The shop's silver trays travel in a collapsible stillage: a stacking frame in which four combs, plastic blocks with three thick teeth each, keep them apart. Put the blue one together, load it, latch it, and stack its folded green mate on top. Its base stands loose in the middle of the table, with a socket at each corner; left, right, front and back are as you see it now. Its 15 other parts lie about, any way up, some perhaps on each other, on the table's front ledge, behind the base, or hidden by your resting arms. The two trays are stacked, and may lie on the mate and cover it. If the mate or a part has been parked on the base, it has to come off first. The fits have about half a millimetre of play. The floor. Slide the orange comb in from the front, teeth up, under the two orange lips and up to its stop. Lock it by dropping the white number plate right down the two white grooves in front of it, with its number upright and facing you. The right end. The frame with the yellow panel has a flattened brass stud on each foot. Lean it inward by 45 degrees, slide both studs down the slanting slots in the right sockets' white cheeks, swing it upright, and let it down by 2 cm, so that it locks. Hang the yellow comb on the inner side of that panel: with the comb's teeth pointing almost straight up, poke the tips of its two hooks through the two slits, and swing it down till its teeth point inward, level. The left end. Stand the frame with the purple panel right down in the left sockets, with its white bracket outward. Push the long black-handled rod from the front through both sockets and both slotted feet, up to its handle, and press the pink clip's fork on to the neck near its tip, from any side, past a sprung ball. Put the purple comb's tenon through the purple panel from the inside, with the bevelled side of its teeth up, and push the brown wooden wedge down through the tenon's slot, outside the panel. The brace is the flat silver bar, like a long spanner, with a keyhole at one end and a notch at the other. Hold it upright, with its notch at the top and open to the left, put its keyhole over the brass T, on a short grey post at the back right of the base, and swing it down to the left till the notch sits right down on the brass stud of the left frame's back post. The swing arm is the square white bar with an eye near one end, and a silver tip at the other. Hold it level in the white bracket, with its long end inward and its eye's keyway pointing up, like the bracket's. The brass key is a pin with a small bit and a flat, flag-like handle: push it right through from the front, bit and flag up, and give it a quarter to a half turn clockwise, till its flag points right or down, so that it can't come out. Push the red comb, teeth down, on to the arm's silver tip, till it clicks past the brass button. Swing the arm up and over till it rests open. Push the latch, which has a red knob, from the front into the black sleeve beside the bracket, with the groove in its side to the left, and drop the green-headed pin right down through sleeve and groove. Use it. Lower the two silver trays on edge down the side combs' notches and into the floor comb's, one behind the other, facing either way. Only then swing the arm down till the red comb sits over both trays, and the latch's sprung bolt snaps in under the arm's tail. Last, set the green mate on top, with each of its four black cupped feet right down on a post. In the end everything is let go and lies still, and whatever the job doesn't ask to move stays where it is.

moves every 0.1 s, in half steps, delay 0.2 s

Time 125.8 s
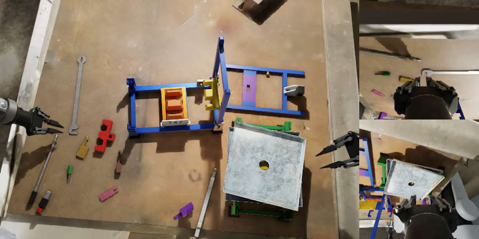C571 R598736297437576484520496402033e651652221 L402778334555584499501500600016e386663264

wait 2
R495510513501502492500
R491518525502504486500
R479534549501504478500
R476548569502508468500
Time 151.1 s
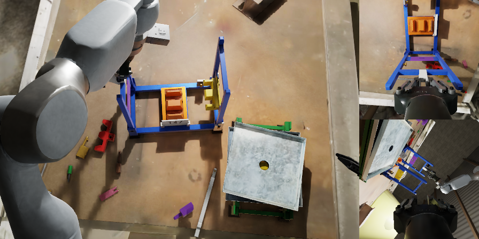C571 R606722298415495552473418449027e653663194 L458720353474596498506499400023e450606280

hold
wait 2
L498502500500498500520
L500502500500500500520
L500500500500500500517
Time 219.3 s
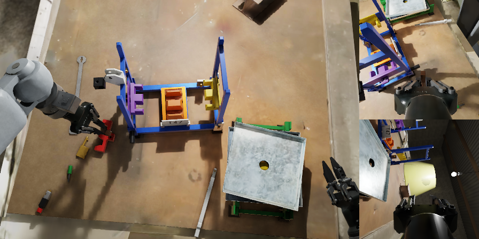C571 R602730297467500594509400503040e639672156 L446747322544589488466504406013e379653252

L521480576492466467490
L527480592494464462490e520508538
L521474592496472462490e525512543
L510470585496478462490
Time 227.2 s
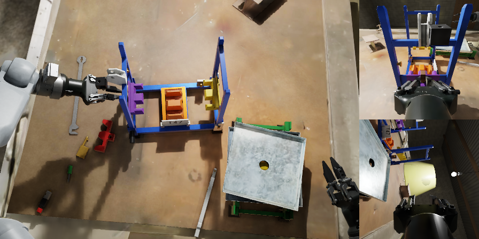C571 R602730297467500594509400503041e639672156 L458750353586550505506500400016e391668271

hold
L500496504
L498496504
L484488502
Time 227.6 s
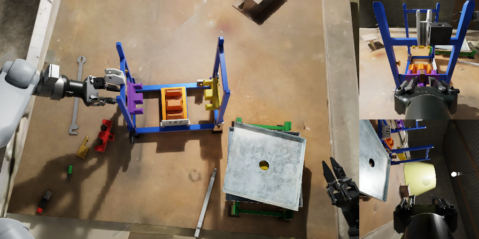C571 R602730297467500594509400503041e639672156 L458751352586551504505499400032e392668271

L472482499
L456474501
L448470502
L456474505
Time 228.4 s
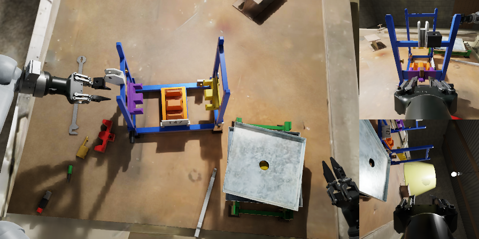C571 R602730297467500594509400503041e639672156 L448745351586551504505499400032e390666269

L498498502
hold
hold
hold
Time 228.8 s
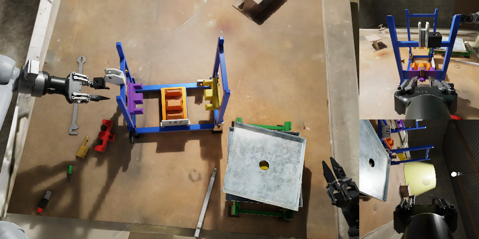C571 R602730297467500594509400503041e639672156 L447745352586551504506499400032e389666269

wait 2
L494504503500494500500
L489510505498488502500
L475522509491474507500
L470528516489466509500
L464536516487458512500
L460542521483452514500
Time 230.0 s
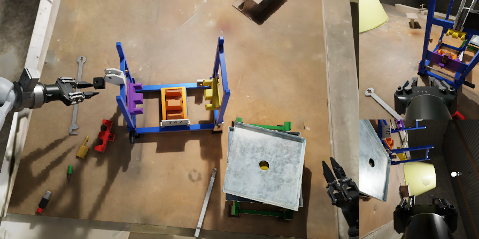C571 R602730297467500594509400503041e639672156 L433757361566565537555491417032e380663255

L462544520483450514500
L460542521485450514500
L462542520485452514500
L462546518483452514500
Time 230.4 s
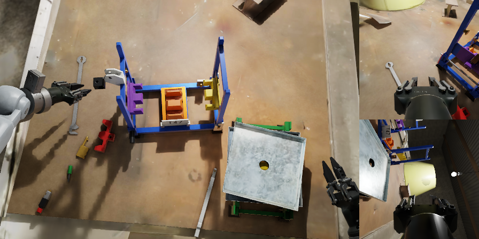C571 R602730297467500594509400503041e639672156 L423766367541575551584490447032e378662252

L468538520485458512500
L470534516487462512500
L469528514491468511500
L477524511493476507500
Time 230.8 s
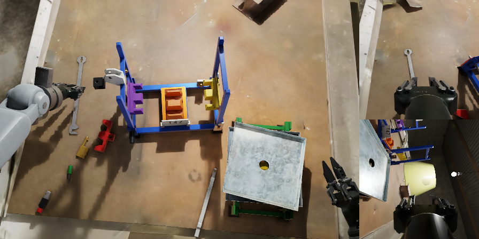C571 R602730297467500594509400503041e639672156 L414774372516584552598494480032e381664257

L481516508494482505500
L485510506496488504500e515492522
L492506503496494502500e510490515
L494500501
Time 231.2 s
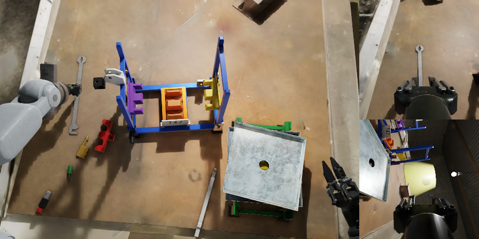C571 R602730297467500594509400503041e639672156 L410779374503587550600498497032e384665262

L496498500
hold
hold
L497516506
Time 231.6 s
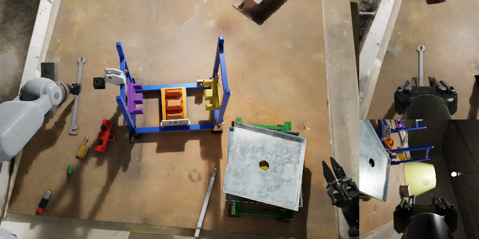C571 R602730297467500594509400503041e639672156 L410779374502587549600499498032e386664264

L493530513
L494532515500502502500
L489524511
L493520509
L495518509
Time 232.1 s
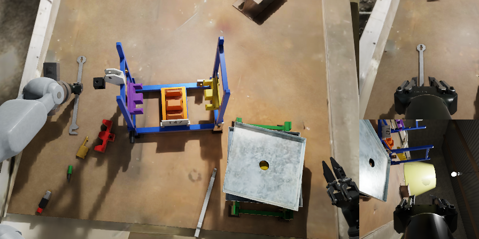C571 R602730297467500594509400503041e639672156 L410784377502587549600499498032e388666267

L497514506e514496517
L497514506e514494517
L497512508
L497512508
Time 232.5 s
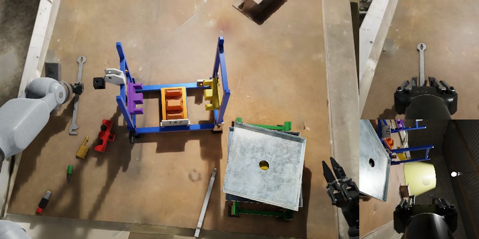C571 R602730297467500594509400503041e639672156 L409787378502587549600499498032e390667270

L496510504
L496506500
L498504498
L500504496
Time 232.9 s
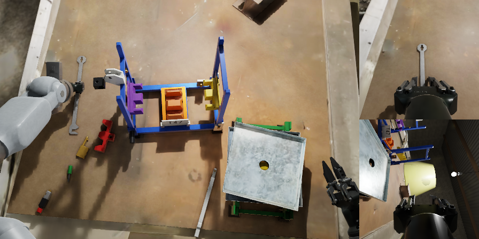C571 R602730297467500594509400503041e639672156 L409788380502587549600500498032e392667272

L500504496
L500504496
L500504496
L500504496
L500504496
L500504496
L500504496
L500504496
L500504496
L500504496
L500504496500500500467
L500504496500500500467
L496504496498500500478
L494502497498500500488
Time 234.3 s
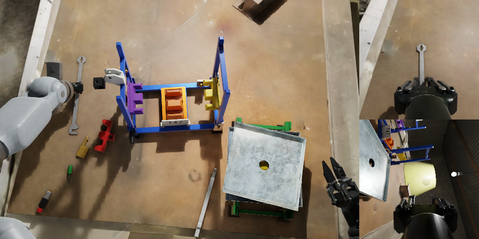C571 R602730297467500594509400503041e639672156 L409788380502587550600499497022e392668272

L494502497498500502488
L496502496498500502488
L496502496
L496502496
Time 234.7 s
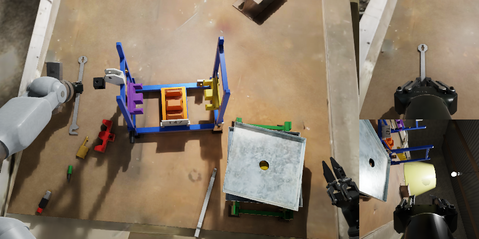C571 R602730297467500594509400503041e639672156 L410789380502587550600499497013e392668272

L496502496
L496502496
L496502496
L496502498
L496502498
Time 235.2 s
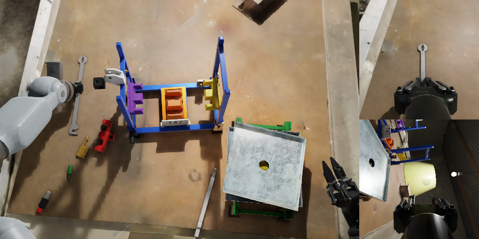C571 R602730297467500594509400503041e639672156 L409789380502587549600500497013e392667272

L496502498
L496502498
L496502498
L496502498
L496502498
L496502498
hold
L496486498
L498472498
L505450507
L518434520506504499490
L539432540509514505490
L556436552509522509490
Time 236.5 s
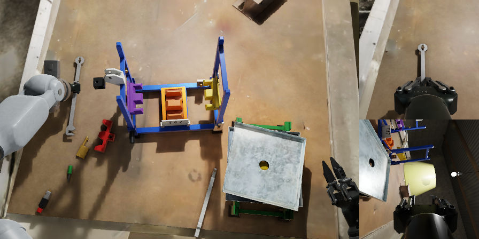C571 R602730297467500594509400503041e639672156 L408784379500588548600502497013e391665271

L574426566510530513490
L575416574510532517490e545452545
L577404578510536521490e556440548
L575398578511538525490
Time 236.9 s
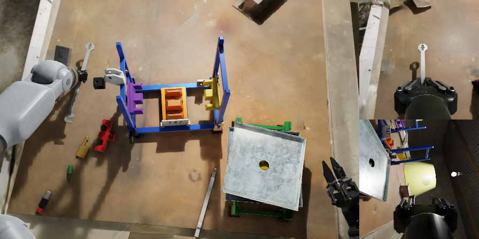C571 R602730297467500594509400503041e639672156 L418772387500586551597512480013e395659274

L575398570507540527490
L580398565505542528490
L580392565507542527490
L576392562505542530490e592420532
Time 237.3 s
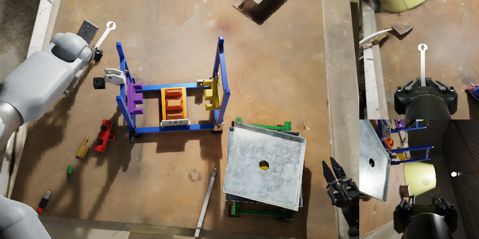C571 R602730297467500594509400503041e639672156 L433754400499584554583531453013e407648283

L573390556506542534490e602416527
L569384556508544535490
L564394547506542534490
L563398543506540532490
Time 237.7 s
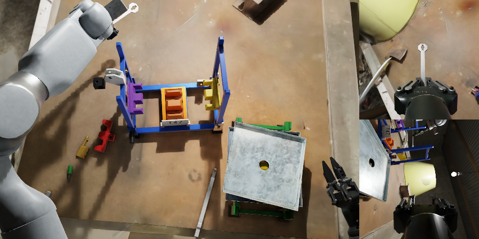C571 R602730297467500594509400503041e639672156 L447735411496582557554550432013e425634290

L560412533505536528490
L555426526505534526490
L553452510501532522490e552472496
L555464502498530520490
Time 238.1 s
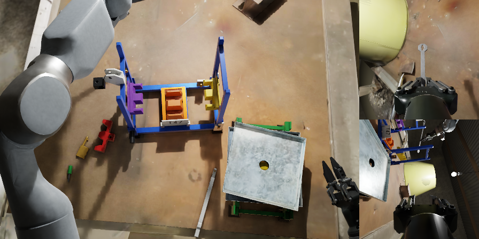C571 R602730297467500594509400503041e639672156 L458718418492579560520560423013e440626291

L555482488495530523490
L560496479493532523490
L570518462487538526490
L575532449485542530490e528494499
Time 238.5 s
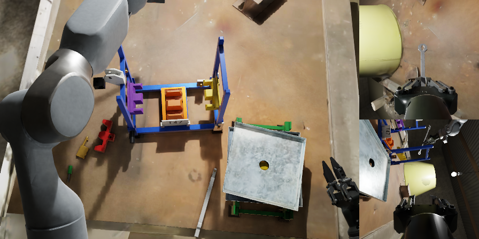C571 R602730297467500594509400503041e639672156 L467713417491580560492559420013e449621290

L574542439486544532490e520492496
L578550429486546532490
L572550423488548536490
L562546426492550537490e521484490
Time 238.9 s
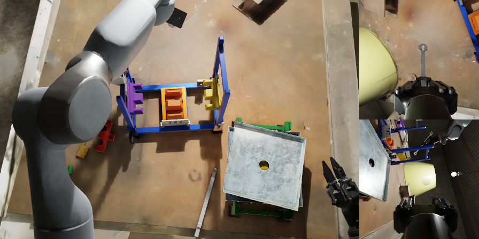C571 R602730297467500594509400503041e639672156 L477719409489582556461548421013e455620290

L556550425498548536490e511490493
L561558420500546532490
L567560420504546532490
L564558426508542531490e532506500
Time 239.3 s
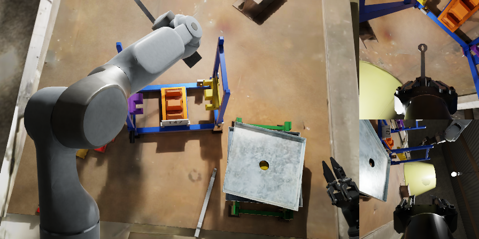C571 R602730297467500594509400503041e639672156 L487728396484580558426529440013e461617288

L568562428511540527490e514528515
L580570424510538521490
L577560431512532519490
L572546443516528514490e501564528
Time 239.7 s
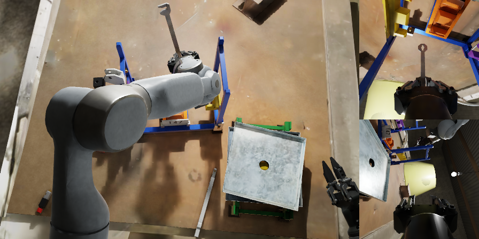C571 R602730297467500594509400503041e639672156 L501740382486570570405511471013e468620289

L558526459517520510490e495560527
L542514465519514508490
L534502478515510506490
L526506481509508505490e497530510
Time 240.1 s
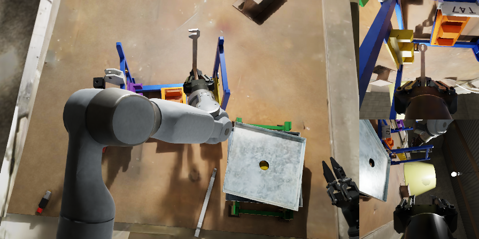C571 R602730297467500594509400503041e639672156 L513747374493557582401502490013e469631294

L522504485e493518507
L517506488
L515506488
L515506488
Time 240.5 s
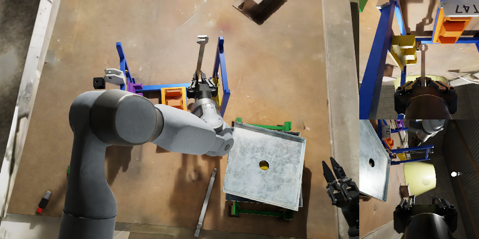C571 R602730297467500594509400503041e639672156 L515747373494551586400499493013e469636296

L515506488
L515506488
L515506488
L513506490
L513506490
L513506490
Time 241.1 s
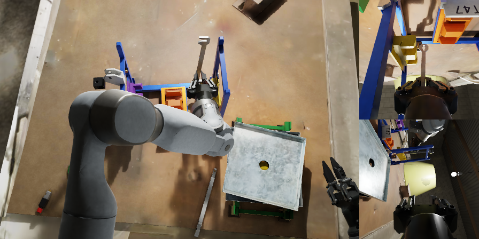C571 R602730297467500594509400503041e639672156 L516747372494551586400500493013e468637296

L513506490
L511506491
L511506491
L511506491
L511506491
L511506491
L511506491
L511506491e477518509
L511506491e453536515
L511506491e446544516
L511506491e449548512
L511506491e451550510
L509506493e453552507
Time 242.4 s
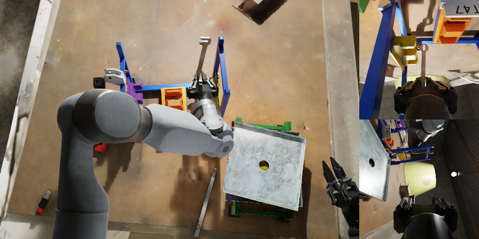C571 R602730297467500594509400503041e639672156 L516747372494550586400499494013e462642298

L509506493e454556505
L509506491e458558503
L509506491e460560499
L509506493e463562496
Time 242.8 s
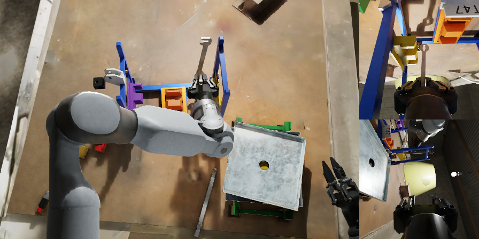C571 R602730297467500594509400503041e639672156 L516747372494551586400499494013e450654300

L509506493e465562494
L509506493e469564492
L507506493e473566489
L507506493e474566485
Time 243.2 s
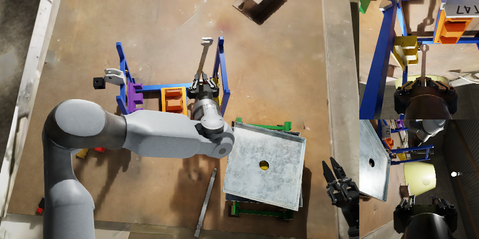C571 R602730297467500594509400503041e639672156 L517747372494551586400499494013e443665299

L505506493e478566482
L505506493e482566480
L505506493e486558482
L505506493
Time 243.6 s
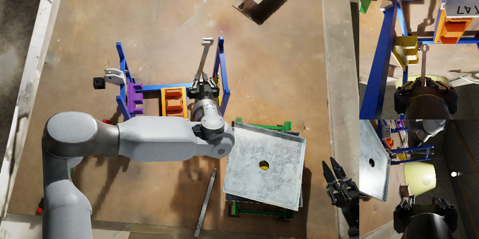C571 R602730297467500594509400503041e639672156 L517747372494551586400499494013e437680296

L505506493
L507506493
L507506493
L507506493
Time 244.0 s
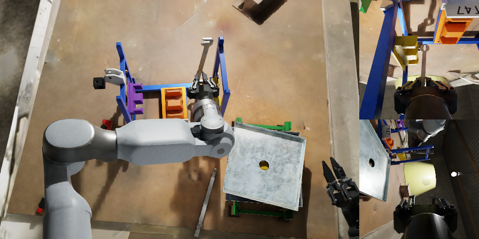C571 R602730297467500594509400503041e639672156 L517747372494551586400500493013e435686294

L507506493
L507506493
L507506493
L507506493
L507506493
L507506493
L507506493
L507506493
L499506490
L491506489
L491504491
L494500499498498500490
L502504498496500498490e505482507
L502502498e505478507
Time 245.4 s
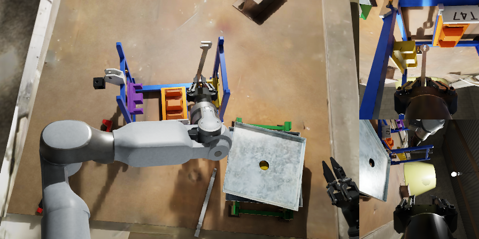C571 R602730297467500594509400503041e639672156 L516749370495552585400500495013e434686293

L505494506
L510500503
L507500505
L498498504
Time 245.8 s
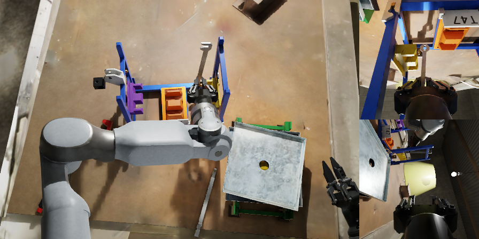C571 R602730297467500594509400503041e639672156 L517750369496554584400501495013e435684294

L498494504e507488505
L498494504e507488505
L501490506
L499492506
